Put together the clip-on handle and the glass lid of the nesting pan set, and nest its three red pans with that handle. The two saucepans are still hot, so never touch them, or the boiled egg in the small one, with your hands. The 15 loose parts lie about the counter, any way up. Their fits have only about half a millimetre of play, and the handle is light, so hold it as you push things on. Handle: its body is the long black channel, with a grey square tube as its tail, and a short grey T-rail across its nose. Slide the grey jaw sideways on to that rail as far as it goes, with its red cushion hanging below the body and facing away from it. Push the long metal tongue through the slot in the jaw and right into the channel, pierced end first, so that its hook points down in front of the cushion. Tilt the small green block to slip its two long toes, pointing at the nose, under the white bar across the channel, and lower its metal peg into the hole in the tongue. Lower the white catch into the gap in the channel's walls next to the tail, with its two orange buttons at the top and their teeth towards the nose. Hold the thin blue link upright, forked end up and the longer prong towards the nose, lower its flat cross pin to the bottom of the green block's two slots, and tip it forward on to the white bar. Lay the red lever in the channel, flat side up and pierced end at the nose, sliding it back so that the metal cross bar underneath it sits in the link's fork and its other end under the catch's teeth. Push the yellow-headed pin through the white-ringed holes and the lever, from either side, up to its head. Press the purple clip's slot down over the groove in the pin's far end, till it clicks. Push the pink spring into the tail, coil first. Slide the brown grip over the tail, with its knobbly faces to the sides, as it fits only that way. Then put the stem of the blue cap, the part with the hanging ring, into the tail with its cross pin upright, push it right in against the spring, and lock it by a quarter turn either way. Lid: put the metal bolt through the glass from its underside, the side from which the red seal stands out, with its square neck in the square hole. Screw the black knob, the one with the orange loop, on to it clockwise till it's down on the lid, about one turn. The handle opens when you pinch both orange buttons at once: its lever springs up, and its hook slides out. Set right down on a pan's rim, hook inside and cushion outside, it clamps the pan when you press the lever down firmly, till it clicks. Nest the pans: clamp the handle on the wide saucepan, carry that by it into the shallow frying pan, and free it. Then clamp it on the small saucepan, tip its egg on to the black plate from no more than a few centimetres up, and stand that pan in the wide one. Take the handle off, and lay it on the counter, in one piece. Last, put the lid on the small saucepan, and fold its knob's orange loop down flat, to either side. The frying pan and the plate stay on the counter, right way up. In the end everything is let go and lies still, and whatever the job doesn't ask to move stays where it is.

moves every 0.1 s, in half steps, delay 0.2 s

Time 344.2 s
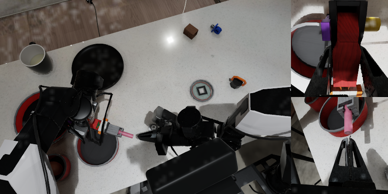C572 R495656268409542501525551583000 L454658280480598505528501596034

R491506496
R497504497
R500502496
R500500496
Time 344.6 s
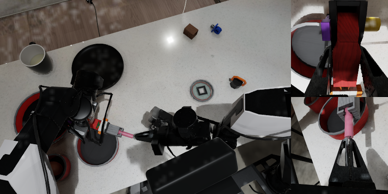C572 R493657268409542501525550583000 L454658280480598505528501596034

hold
hold
hold
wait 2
R494500504
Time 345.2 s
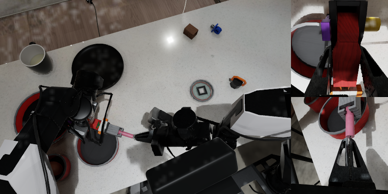C572 R493657268410543501525550583000 L454658280480598505528501596034

R490500507
R490500507
R490502507
R487504505
R489502506
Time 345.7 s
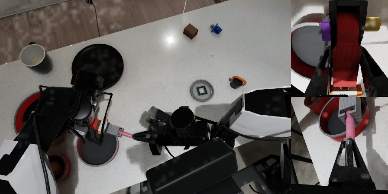C572 R491657268409543501525550583000 L454658280480598505528501596034

R491502505
R494502504
R493502506
R491502505
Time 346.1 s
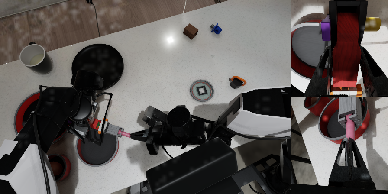C572 R489657269409542501525550583000 L454658280480598505528501596034

R491502505
R493504506
R493504506
R493504506
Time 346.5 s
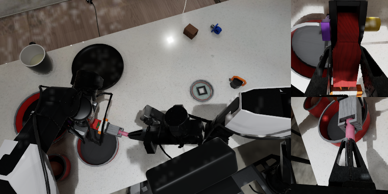C572 R487657269409542501525550583000 L454658280480598505528501596034

R496502505
R498502504
R500504504
R500502504
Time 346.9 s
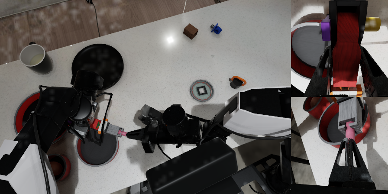C572 R486657270409542501525550583000 L454658280480598505528501596034

R500504504
R500502504
hold
hold
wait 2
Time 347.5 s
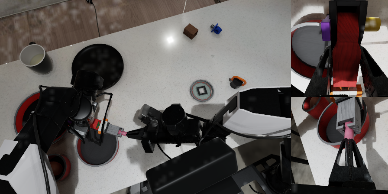C572 R486657270410543501525550583000 L454658280480598505528501596034

R515500496
R528500491
R551496488
R564484489
R568484515503502499540
R566490538506504496540
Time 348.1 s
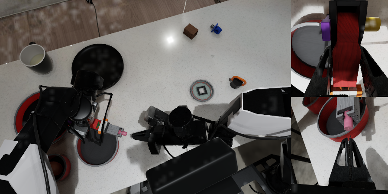C572 R494657268410543501525551583000 L454658280480598505528501596034

R541494536506506496540
R531498543506506496526
R532502556509506495513
R538508572510510492505
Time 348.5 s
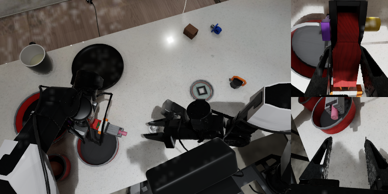C572 R502655275410544504527547584052 L454658280480598505528501596034

R538504572510510492500
R538504572509510491500
R538504572509510491500
R537502574508510493500
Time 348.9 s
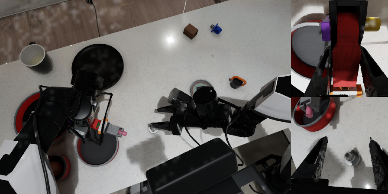C572 R510658287414550511535540585056 L454658280480598505528501596034

R538502572508510493500
R537504574510510492500
R536504571509508491500
R536506571506508492500
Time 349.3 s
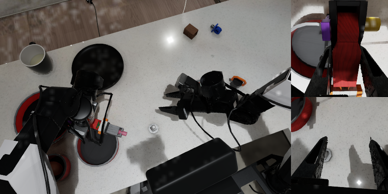C572 R517659301418555519542533584056 L454658280480598505528501596034

R538506572508508493500
R538506572509508491500
R538508572507510490500
R536508571506510492500
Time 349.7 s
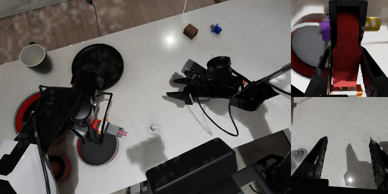C572 R525660316423559526548526584056 L454658280480598505528501596034

R538508572506508492500
R538510572505508489500
R538508572505508489500
R537508569506508492500
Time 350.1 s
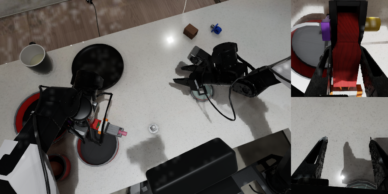C572 R531662328428562532553520582056 L454658280480598505528501596034

R538510572506508492500
R537512569504508491500
R537510569504508491500
R537510569504508491500
